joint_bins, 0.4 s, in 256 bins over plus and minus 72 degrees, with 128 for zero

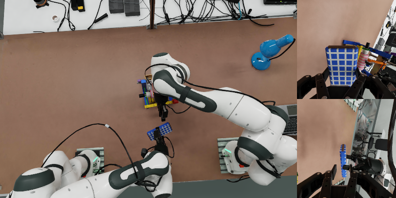R joints 44 31 6 -77 32 75 129, 257 -4 307, -77 -2 -64, -63 -17 76, 40. L joints -64 1 -23 -133 59 124 126, 174 11 238, 71 -5 -71, 68 32 66, 74. Camera 237 72 1203, 14 -1 -99, -7 -100 0

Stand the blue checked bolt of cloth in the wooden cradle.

127 128 129 128 128 128 128 116 128 128 128 127 129 129 127 99
